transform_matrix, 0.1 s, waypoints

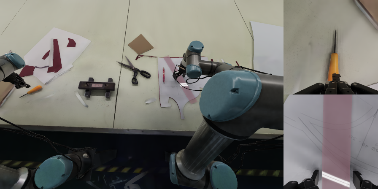R 608 -291 11, 1 0 -100, -40 92 0, 68. L 464 800 70, 0 0 -100, 79 61 0, 0. Camera 114 -17 782, 40 2 -92, 3 -100 0
right matrix: -0.917 -0.398 0.007 0.608 -0.398 0.917 0.002 -0.291 -0.007 -0.001 -1.000 0.011; gripper: 0.068
left matrix: -0.610 0.792 0.001 0.464 0.792 0.610 -0.003 0.800 -0.003 -0.001 -1.000 0.070; gripper: 0.000

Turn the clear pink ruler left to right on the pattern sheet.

right matrix: -0.918 -0.397 0.006 0.608 -0.397 0.918 0.001 -0.291 -0.006 -0.001 -1.000 0.008
left matrix: -0.615 0.789 0.002 0.463 0.789 0.615 -0.004 0.801 -0.004 -0.001 -1.000 0.070
